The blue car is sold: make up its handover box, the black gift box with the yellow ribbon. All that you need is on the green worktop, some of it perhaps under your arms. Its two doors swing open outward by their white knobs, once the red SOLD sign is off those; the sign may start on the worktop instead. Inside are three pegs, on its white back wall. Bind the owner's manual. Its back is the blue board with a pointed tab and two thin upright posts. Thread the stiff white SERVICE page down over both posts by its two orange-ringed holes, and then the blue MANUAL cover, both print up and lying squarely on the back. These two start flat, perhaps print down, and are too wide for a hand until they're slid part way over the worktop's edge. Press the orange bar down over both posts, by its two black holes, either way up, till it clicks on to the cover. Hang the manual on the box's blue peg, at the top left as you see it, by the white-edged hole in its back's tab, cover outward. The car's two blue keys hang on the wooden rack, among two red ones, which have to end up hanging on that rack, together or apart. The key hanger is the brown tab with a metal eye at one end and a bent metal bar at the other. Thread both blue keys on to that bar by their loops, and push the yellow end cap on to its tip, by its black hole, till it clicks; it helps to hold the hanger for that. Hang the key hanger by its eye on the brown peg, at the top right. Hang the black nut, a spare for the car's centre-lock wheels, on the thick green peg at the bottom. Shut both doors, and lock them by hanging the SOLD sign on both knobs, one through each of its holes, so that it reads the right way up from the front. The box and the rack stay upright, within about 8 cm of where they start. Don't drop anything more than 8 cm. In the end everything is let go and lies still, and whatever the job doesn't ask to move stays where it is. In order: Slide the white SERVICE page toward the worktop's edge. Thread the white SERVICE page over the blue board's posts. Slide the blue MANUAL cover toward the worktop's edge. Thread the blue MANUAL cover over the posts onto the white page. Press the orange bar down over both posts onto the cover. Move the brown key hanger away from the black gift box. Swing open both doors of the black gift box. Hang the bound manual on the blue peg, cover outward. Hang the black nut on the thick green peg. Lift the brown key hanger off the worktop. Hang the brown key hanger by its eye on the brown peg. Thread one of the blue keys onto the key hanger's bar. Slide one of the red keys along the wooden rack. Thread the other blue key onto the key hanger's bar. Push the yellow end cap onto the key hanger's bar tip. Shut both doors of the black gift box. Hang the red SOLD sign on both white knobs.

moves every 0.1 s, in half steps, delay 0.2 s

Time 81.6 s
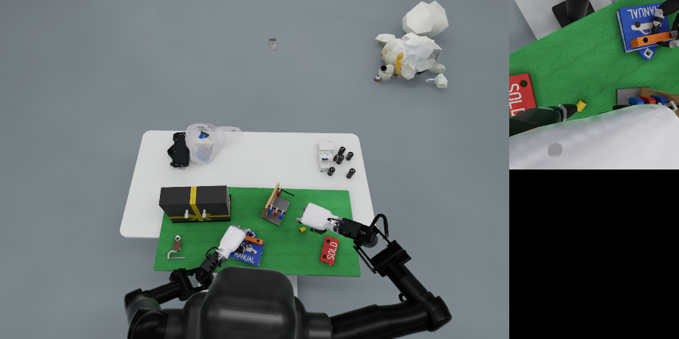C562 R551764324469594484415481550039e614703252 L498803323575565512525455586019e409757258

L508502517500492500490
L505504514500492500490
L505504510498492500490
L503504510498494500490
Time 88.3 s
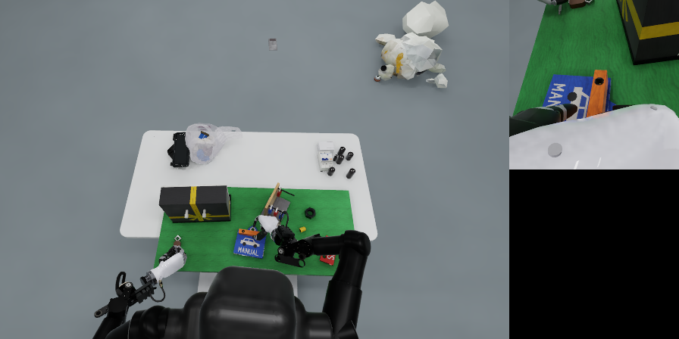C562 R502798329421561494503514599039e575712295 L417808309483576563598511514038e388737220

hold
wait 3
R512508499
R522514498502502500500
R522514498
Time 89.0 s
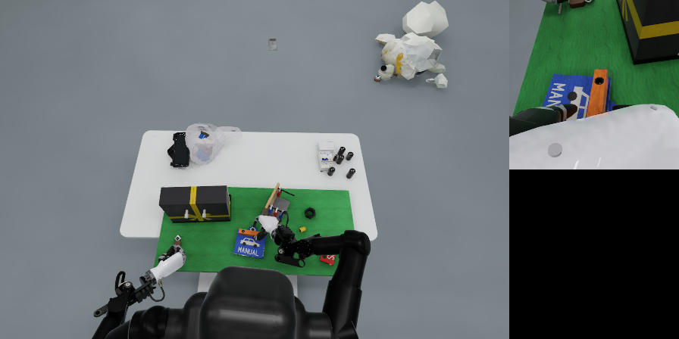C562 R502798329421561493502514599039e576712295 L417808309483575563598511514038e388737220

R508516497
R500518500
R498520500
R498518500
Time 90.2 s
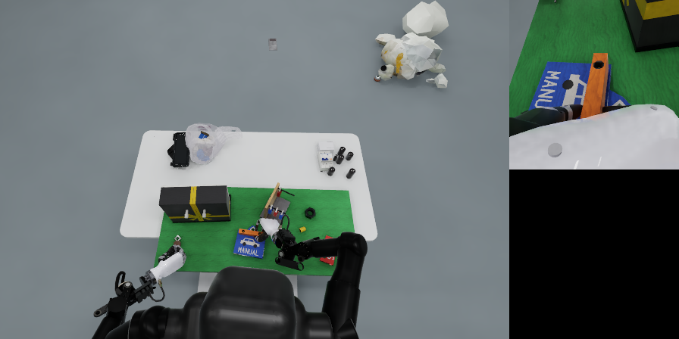C562 R503805329421561495504513599018e575717295 L417808309483575563598511514038e388737220

R502502500498500500487
hold
hold
hold
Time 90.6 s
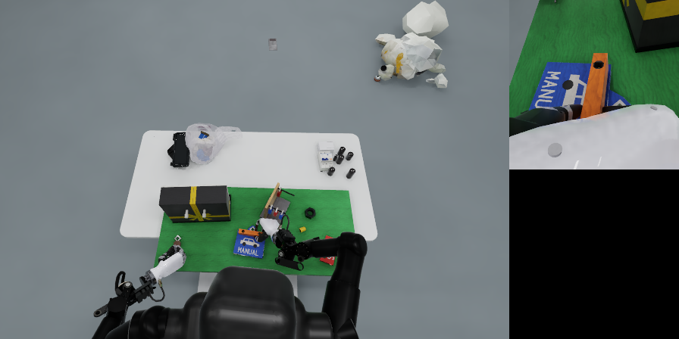C562 R503805328421561495504514599018e575717295 L417808309483575563598511514038e388737220

hold
R502506500
R502510500
R502512500
R500512500
R500514500
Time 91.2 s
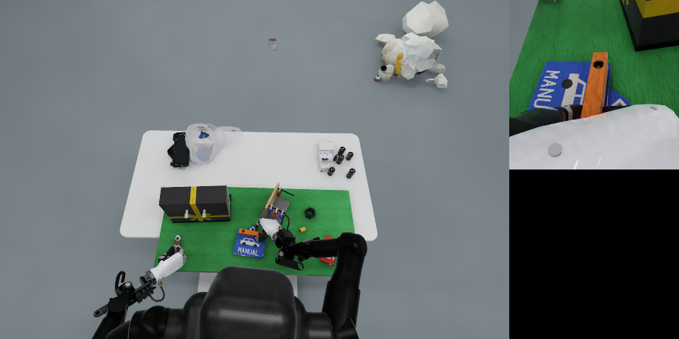C562 R503806329421561495504514599018e575718295 L417808309483575563598511514038e388737220

R500514500
R502512496
R503512494
R500500500500500500490
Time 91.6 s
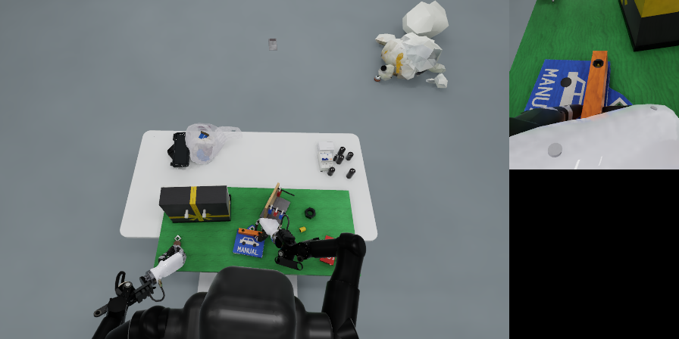C562 R503806329420560495504513599018e574719295 L417808309483575563598511514038e388737220

R500500500
R498494500
R498492500
R498494500
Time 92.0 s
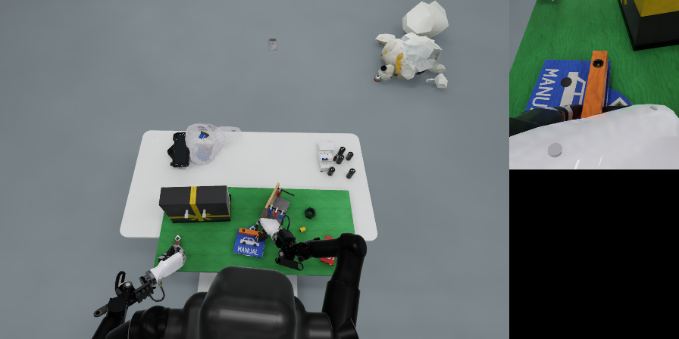C562 R503806329420560496504513599018e575718295 L417808309483575563598511514038e388737220

R498496500
R496496500
R494486497500486500490
R491478495500470500490
R493482495502458500490
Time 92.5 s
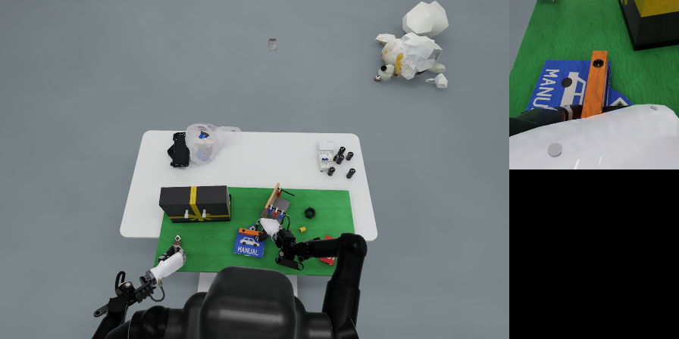C562 R503805328421560492500514599018e575717295 L417808309483575563598511514039e388737220

R495490494502452500490
R493494493502450500490
R493496493502452502490
R491496489502452502490
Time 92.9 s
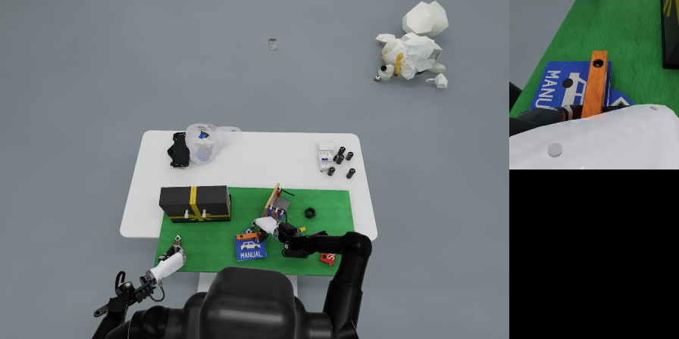C562 R501803325428560465467514593018e576714295 L417808309483575563598511514039e388737220

R488498483502450500490
R488498483502450500490
R488498483502450500490
R488500481502452500490
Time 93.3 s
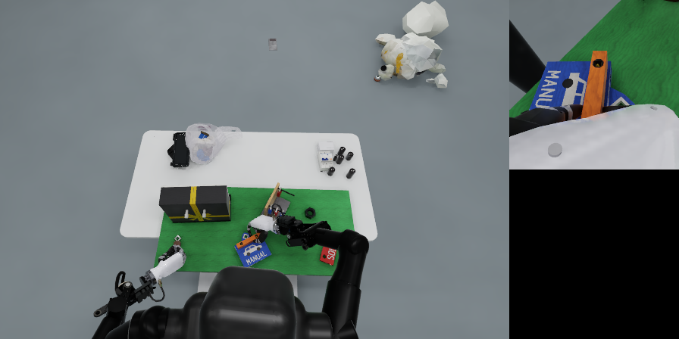C562 R499803321445560442436513575018e573713296 L417808309483575563598511514039e388737220

R488500479500454500490e467516508
R490502477500456500490e466520506
R486502477500458502490
R488506483500470502490
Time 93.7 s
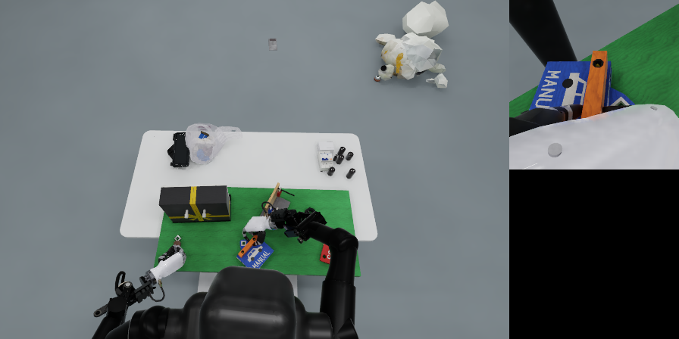C562 R498804317467560427414513550018e566715298 L417808309483575563598511514039e388737220

R493512489500482500490
R497510494500492500521
R496502496500498500521e502510498
R498500498500500500516
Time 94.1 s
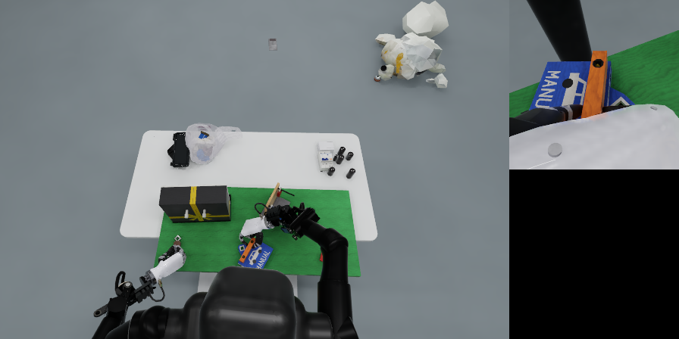C562 R497805314478560423408513536018e561718298 L417808309483575563598511514039e388737220

hold
hold
hold
hold
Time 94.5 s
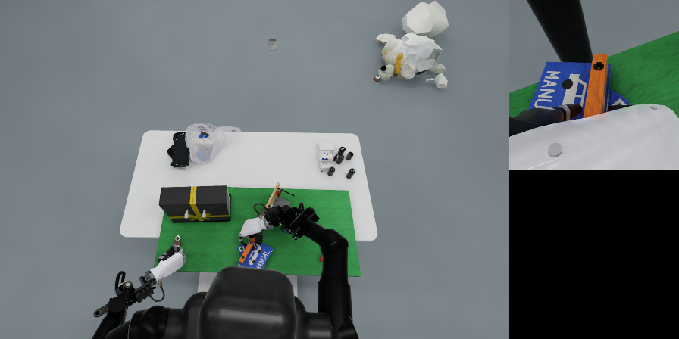C562 R496805314478560423408513536028e562718298 L417808309483575563598511514039e388737220

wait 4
R503482506
R503464512
R502452518
R502452516
R483446526523498512519
R460442536547496523519e547468491
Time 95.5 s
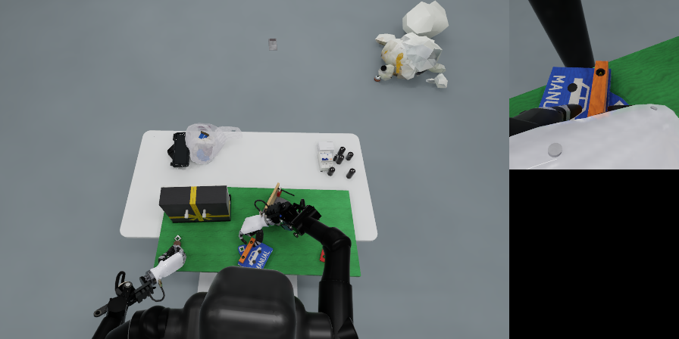C562 R497798316479560423408513536028e565714298 L417808309483575563598511514039e388737220

R457440531559498524525e555466486
R462440524559504522518
R481462508534502513510
R494484501508500503500
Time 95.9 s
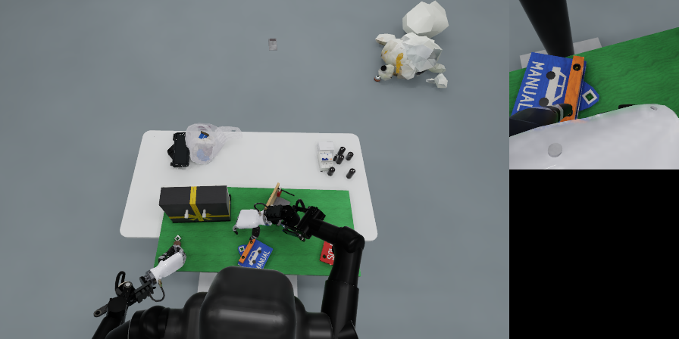C562 R489787322468581451408485535057e571708297 L417808309483575563598511514039e388737220

hold
hold
R500502498e502504500
R499512494504500500500e506512499
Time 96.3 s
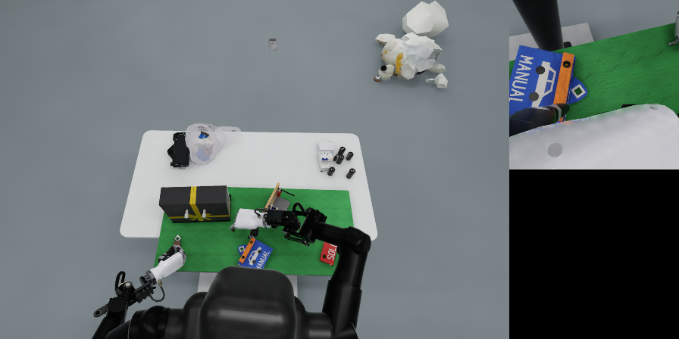C562 R489785322467582454408483535058e574706296 L417808309483575563598511514039e388737220

R499524488508502497500e514526497
R496530484512504497500e519540494
R492530485516506500500e523550490
R489522489523508504500e527556485
